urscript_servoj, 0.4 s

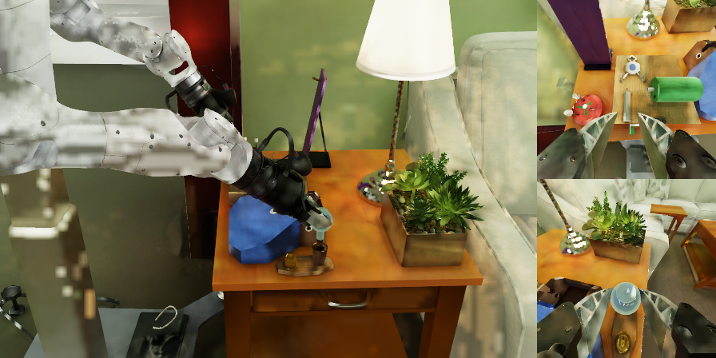R joints -50 -52 23 -78 66 21 -20, 605 -119 116, 72 24 -65, 31 -95 0, 46. L joints 103 -43 -71 -114 -67 40 38, 404 262 97, 57 0 -82, -1 -100 0, 32. Camera 527 -976 681, -2 87 -49, 100 3 0
servoj([-0.8696, -0.9054, 0.4015, -1.3616, 1.1548, 0.3752, -0.3503]) # right
rq_move(148) # right
servoj([1.8044, -0.7565, -1.2437, -1.9821, -1.1765, 0.6925, 0.6587]) # left
rq_move(181) # left

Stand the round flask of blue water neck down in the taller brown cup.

servoj([-0.8710, -0.9179, 0.3937, -1.3188, 1.1456, 0.3609, -0.3236]) # right
rq_move(175) # right
servoj([1.8036, -0.7541, -1.2424, -1.9831, -1.1779, 0.6903, 0.6592]) # left
rq_move(180) # left
